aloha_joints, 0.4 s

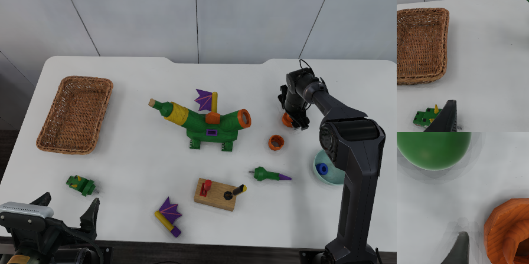R joints 6 135 -100 -14 57 87, 466 -298 25, 5 -16 -99, -95 -30 0, 78. L joints 2 1 -28 -8 62 9, 115 281 288, 86 -9 -51, -11 -99 -1, 99. Camera -3 -1 855, 44 3 -90, 1 -100 -3
[0.034, 0.019, -0.489, -0.143, 1.076, 0.152, 1.00, 0.106, 2.355, -1.749, -0.250, 0.997, 1.512, 0.79]

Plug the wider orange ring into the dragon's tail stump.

[0.034, 0.019, -0.489, -0.143, 1.076, 0.152, 1.00, 0.104, 2.362, -1.742, -0.262, 0.989, 1.514, 0.79]
